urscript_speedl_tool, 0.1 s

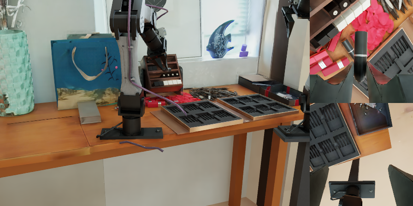R 575 139 1310, -2 87 48, 100 1 2, 87. L 38 275 1343, 43 74 52, 90 -31 -30, 17. Camera 444, 0 31 95, 100 0 0

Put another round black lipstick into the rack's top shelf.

speedl(in_tool([0.000, 0.000, 0.000, 0.00, 0.00, 0.00]), a=5) # right
rq_move(0) # right
speedl(in_tool([0.047, 0.022, 0.000, 0.34, -0.04, -0.65]), a=5) # left
rq_move(248) # left
